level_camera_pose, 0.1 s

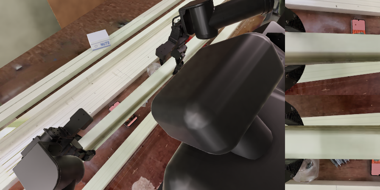R 132 673 588, -9 100 1, -74 -7 67, 64. L -218 678 200, 16 95 27, 74 7 -67, 64. Camera 882, 0 84 54, 100 0 0
R533668397491600501426493567064 L446670300516595527574507433064

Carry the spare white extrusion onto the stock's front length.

R518668403488599502426490567023 L430668306514595529574510434023
